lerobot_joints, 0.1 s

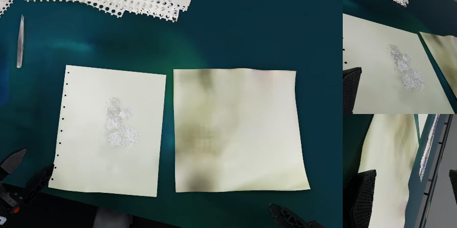R joints 47 -49 -31 -2 -93 -63 -57, 90 -234 76, 63 69 -35, 20 29 94, 53. L joints 34 39 48 -32 -71 47 -42, 191 217 138, 78 -56 -27, -36 -77 53, 81. Camera 161 5 695, 20 -6 -98, -1 -100 6
{"right_j1.pos": 47.3, "right_j2.pos": -49.2, "right_j3.pos": -31.5, "right_j4.pos": -2.2, "right_j5.pos": -92.9, "right_j6.pos": -63.2, "right_j7.pos": -56.7, "right_grip.pos": 65, "left_j1.pos": 34.1, "left_j2.pos": 38.6, "left_j3.pos": 48.0, "left_j4.pos": -32.3, "left_j5.pos": -71.3, "left_j6.pos": 47.0, "left_j7.pos": -41.7, "left_grip.pos": 98}

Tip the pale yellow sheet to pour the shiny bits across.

{"done": true}
